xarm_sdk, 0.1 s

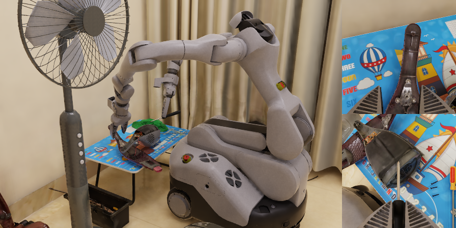R 499 -35 156, -11 46 -88, 70 -59 -39, 16. L 595 244 112, 41 -25 -88, -22 -96 17, 59. Camera -689 1515 875, 56 -76 -34, -81 -59 0
right.set_servo_cartesian([499.1, -34.9, 155.9, -155.9, -15.0, 43.3])
right.set_gripper_position(111)
left.set_servo_cartesian([594.6, 244.3, 111.6, 169.2, -26.6, -8.3])
left.set_gripper_position(419)

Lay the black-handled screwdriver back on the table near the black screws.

right.set_servo_cartesian([497.3, -41.1, 160.3, -160.4, -16.5, 53.0])
right.set_gripper_position(0)
left.set_servo_cartesian([594.7, 244.3, 111.6, 169.3, -26.6, -8.4])
left.set_gripper_position(425)
